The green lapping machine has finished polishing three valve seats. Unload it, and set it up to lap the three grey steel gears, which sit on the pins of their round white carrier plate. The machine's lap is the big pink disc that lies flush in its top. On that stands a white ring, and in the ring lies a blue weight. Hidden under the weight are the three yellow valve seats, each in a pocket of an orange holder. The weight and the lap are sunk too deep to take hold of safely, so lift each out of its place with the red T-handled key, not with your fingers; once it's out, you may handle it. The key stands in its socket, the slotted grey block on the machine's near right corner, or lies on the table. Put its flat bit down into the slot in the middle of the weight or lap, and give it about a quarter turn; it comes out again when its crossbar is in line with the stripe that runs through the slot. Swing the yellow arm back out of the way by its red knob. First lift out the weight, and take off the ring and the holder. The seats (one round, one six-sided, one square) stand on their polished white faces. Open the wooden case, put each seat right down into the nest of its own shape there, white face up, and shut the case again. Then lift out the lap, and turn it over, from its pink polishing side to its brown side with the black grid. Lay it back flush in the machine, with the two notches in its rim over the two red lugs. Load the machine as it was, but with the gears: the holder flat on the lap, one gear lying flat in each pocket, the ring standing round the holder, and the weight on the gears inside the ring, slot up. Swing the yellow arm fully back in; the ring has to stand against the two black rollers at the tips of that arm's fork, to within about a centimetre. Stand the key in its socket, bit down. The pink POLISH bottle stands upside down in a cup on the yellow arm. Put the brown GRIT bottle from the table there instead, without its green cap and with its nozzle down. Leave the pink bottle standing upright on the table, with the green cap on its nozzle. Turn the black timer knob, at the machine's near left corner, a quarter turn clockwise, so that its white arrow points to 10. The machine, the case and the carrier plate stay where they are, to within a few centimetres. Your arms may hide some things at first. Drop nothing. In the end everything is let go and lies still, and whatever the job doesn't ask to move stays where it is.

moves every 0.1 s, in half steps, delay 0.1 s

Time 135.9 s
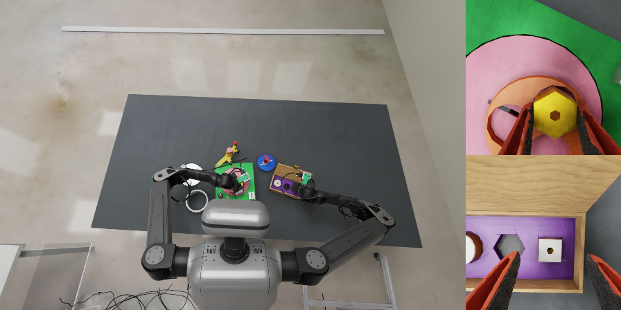C569 R590790313515592535595497468059 L509792318530594515545500411035

L500500500500500500494
L500500500500500500494
L500494500500500500494
L500488500500500500504
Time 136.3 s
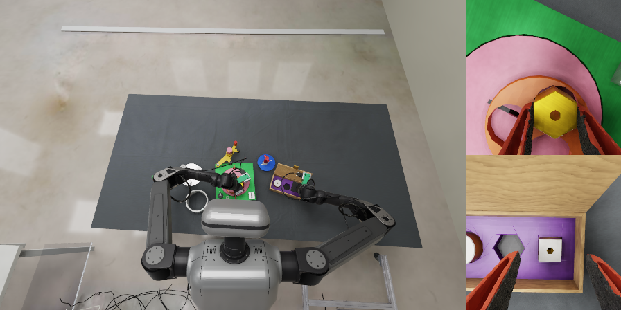C569 R590790313515592535595497468059 L509792318530594515545500411035

L499484498
L500478500
L500474500
L498468501
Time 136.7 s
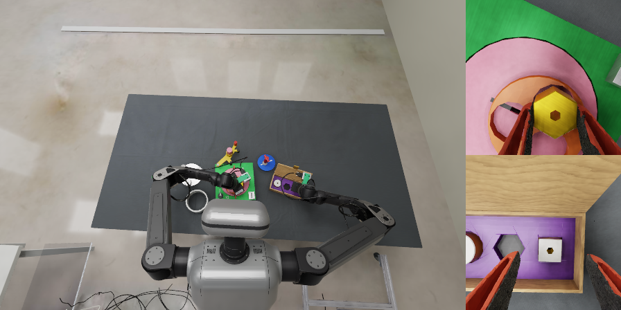C569 R590790313515592535595497468059 L509789318530594515545500411035

L500466500
L498466501
L498468501
L500480500
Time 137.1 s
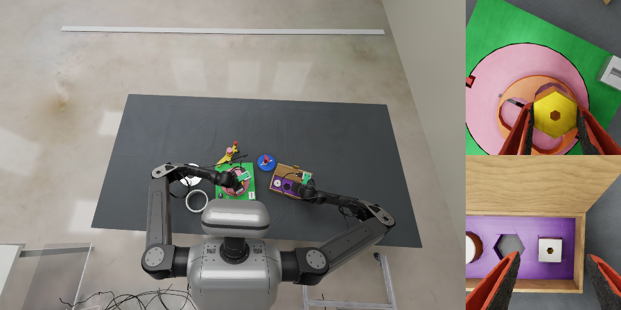C569 R590790313515592535595497468059 L509784317530594515545500411035

L498490501
hold
hold
hold
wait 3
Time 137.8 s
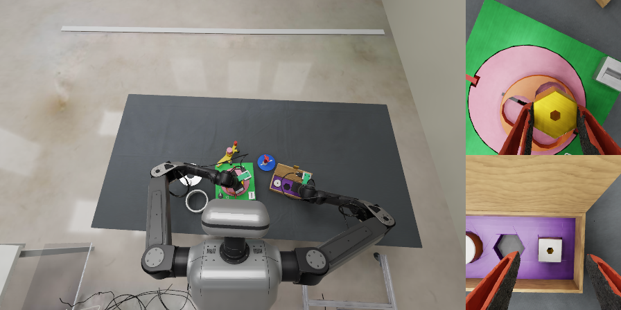C569 R590790313515592535595497468059 L509782317531594515545500411035

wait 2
L496488499
L486462496
L484454494
L490470501
L496492501
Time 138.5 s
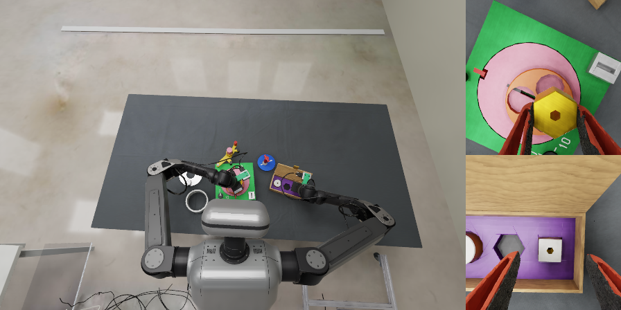C569 R590790313515592535595497468059 L507775317530594516545501411035

hold
hold
L501504498
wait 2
L499502496498498501500
L495508489492496500500
L491514474483494499500
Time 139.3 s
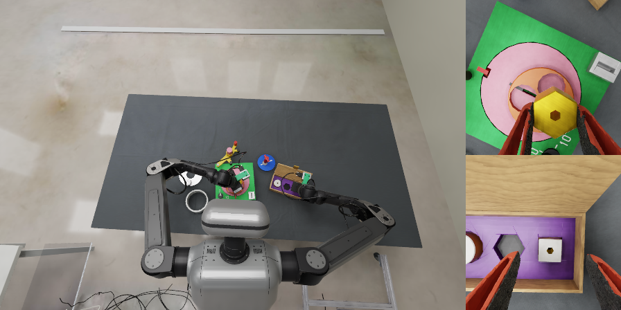C569 R590790313515592535595497468059 L506776316530594514546499411035

L485522461473488499500
L480526450464484498500
L479526439458480497500
L475526432449474498500
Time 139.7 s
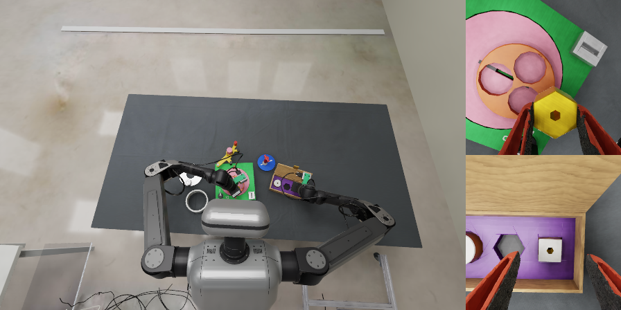C569 R590790313515592535595497468059 L503780305531595495554478419035

L475520424444470499500
L475512420439466498500
L479502417434462500500
L481492418430458501500
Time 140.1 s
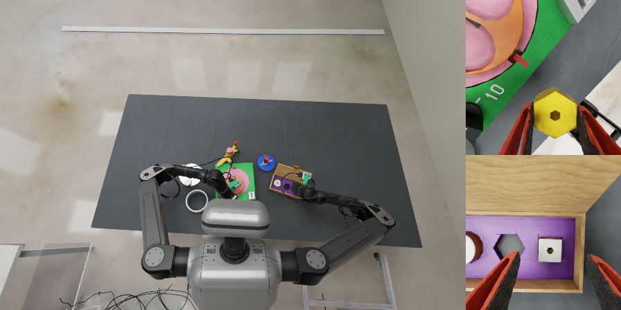C569 R590790313515592535595497468059 L499782288536585463569449449035

L487482425426454502500
L490472434424452503500
L494464448421448506500
L498458463420446510500
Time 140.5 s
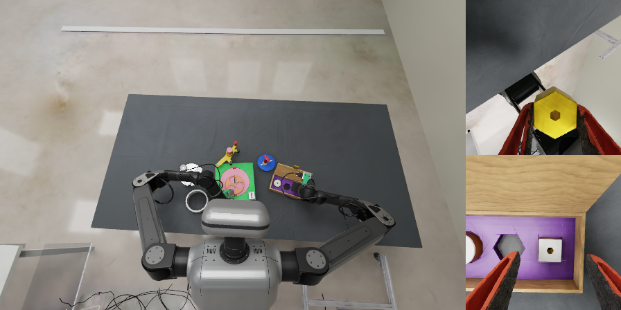C569 R590790313515592535595497468059 L498776273551558437578438505035

L501456481418446511500
L501456498420446510500
L500462515419446514500
L498468530421448516500
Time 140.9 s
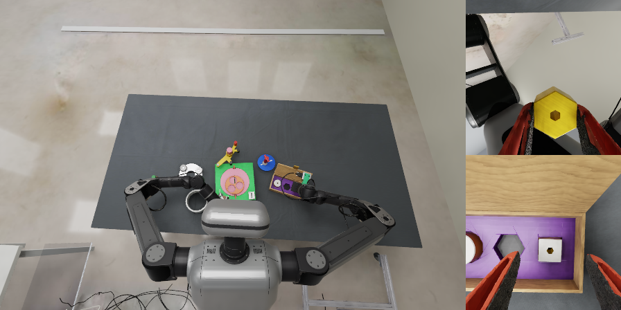C569 R590790313515592535595497468059 L499767270569529434571459557035

L495478543423448515500
L491488550426450517500
L486500554428454516500
L481508557433456514500
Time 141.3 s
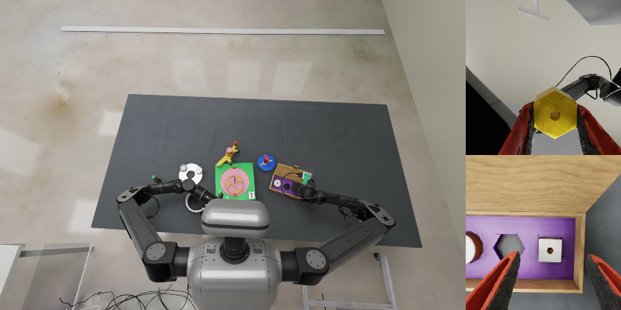C569 R590790313515592535595497468059 L498761279589505455544513589035

L478516556438460515500
L475522551444464514500
L474524547451468512500
L475526538459474509500
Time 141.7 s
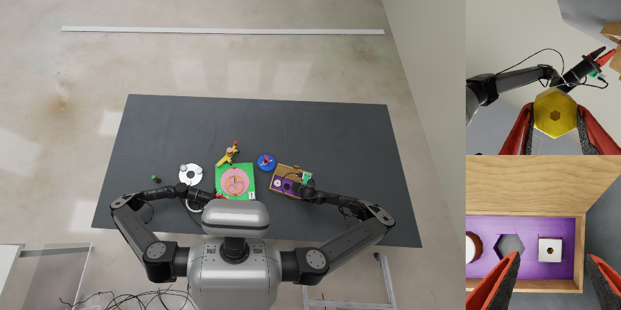C569 R590790313515592535595497468059 L495764290598500478519551584035

L478524531467480509500
L484518523475484507500
L489512513487490504500
L495506505494496502500
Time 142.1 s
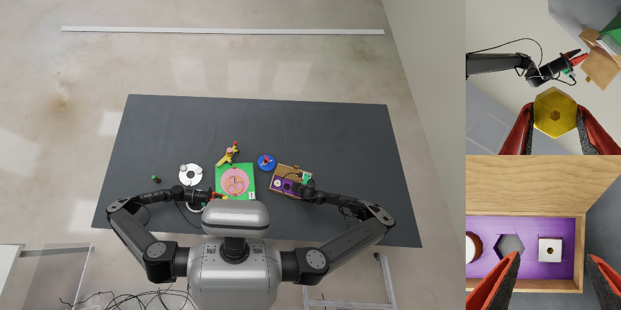C569 R590790313515592535595497468059 L492767294599501489508565576035

hold
hold
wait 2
R464498506503498512500
R390486516513496538500
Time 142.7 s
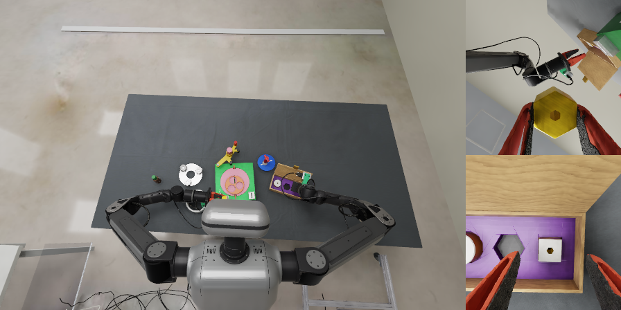C569 R589790313514592536594499467059 L491767295599501490507566575035

R327470519519492559500
R339468510515488552500
R413482501507490525500
R471494502502496506500
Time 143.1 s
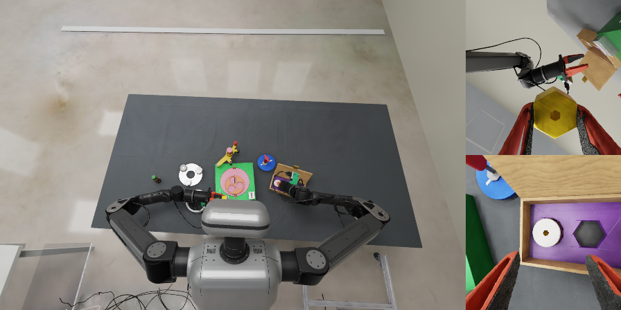C569 R564785315484588544591530472059 L491767295599501490507566575035

R492498502
R496498501
R494500502
R494500502
R496500501
hold
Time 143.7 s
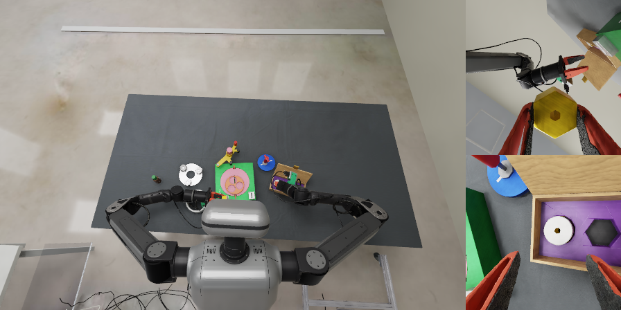C569 R563785316483588544591531473059 L491767295599501490507566575035

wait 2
R490500501501498504500
R461500501502498516500
R422500497502496531500
R387498488502490543500
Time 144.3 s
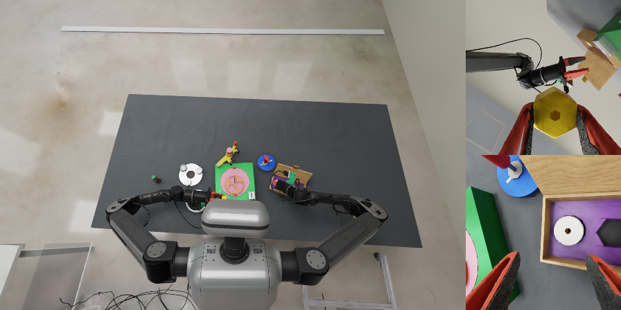C569 R556783317474585546587541474059 L491767295599501490507566575035

R360494475501486554500
R347484460496486561500
R343474442493482564500
R347462429489478565500
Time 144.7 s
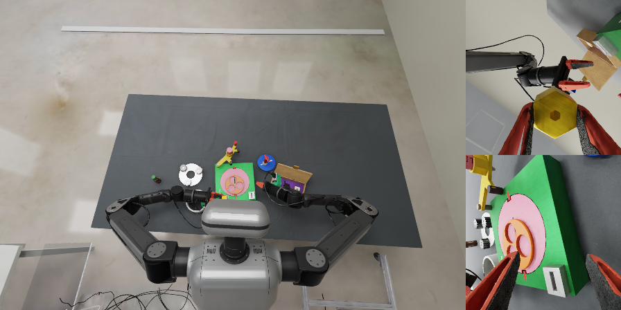C569 R528778311438566543565573481059 L491767295599501490507566575035

R361456420487476564500
R384452418485478556500
R410456423484480546500
R434462435487482537500
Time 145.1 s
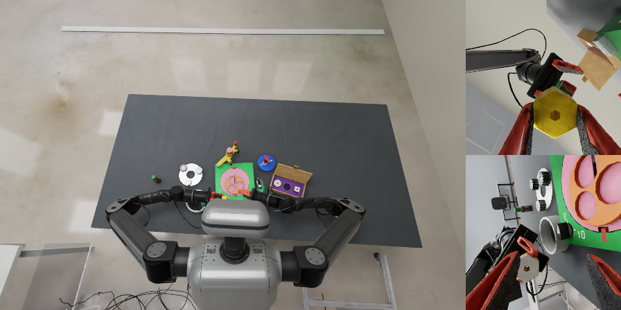C569 R507769299414542529538591481059 L491767295599501490507566575035

R461478457494488522500
R484496482496496509500
R496502495
R499504498
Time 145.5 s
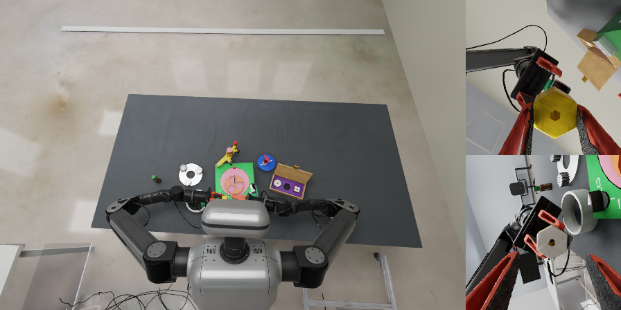C569 R500765293407531522526594480059 L491767295599501490507566575035

hold
hold
hold
hold
hold
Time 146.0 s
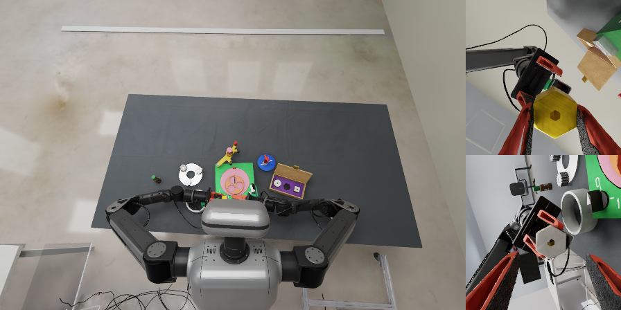C569 R500765293407530522526594479059 L491767295599501490507566575035

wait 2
R492502500502498499496
R484504500
R479504500502498499500
R483504499
R485504500502500499500
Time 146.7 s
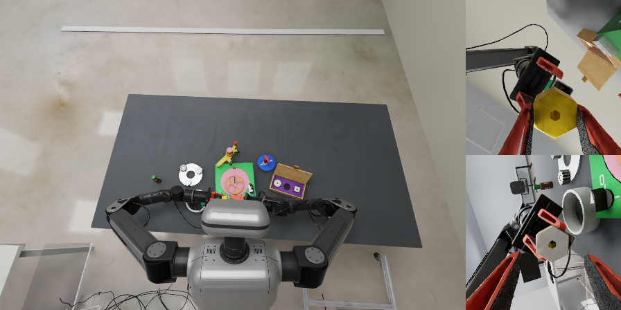C569 R497766292407530520526595480056 L491767295599501490507566575035

R486504502504500499500
R485504500
R487504499
R490502501502500499500
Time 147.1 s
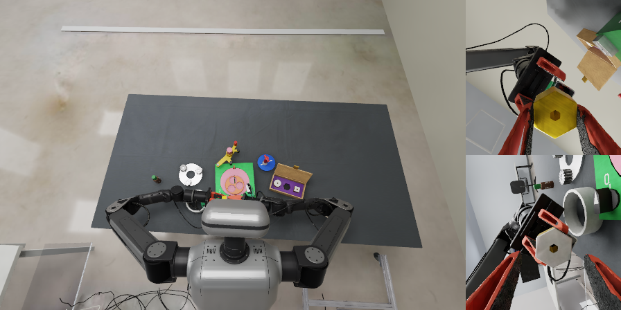C569 R495766293407530521526595481056 L491767295599501490507566575035

R490504503
R490504503
R492504502
R492502502
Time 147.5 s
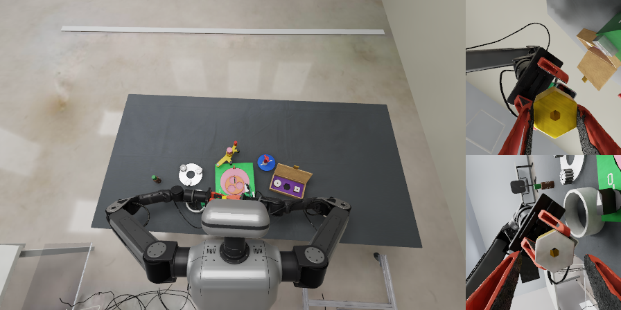C569 R493767293407529521526595482056 L491767295599501490507566575035

R494504502
R494504502
R494504502
R495504504
